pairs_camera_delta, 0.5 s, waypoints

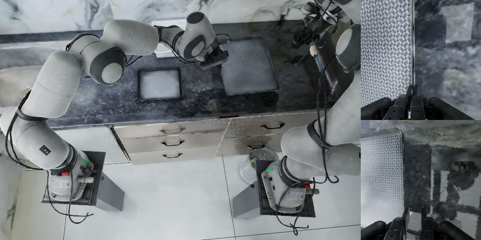R 548 -354 1197, -39 45 80, 91 8 40, 22. L 198 -272 1264, 40 36 84, -91 27 32, 5. Camera 1125, 1 -43 -90

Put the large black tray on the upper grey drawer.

R: position x=+0 y=+0 z=+0 rotation rx=+0.0 ry=-0.1 rz=+0.1 grip=-1 | L: position x=-81 y=-15 z=-12 rotation rx=+0.5 ry=-7.1 rz=-14.4 grip=-5
